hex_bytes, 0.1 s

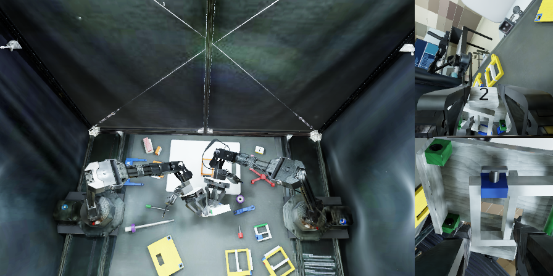R 49 1111 205, -13 35 -93, 49 -79 -36, 30. L 9 1097 163, 45 32 -83, -47 88 9, 42. Camera 1254, 2 91 42, 100 -3 0

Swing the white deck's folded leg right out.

7F780B7DD8C18037CCFFF800800800800800800FFF
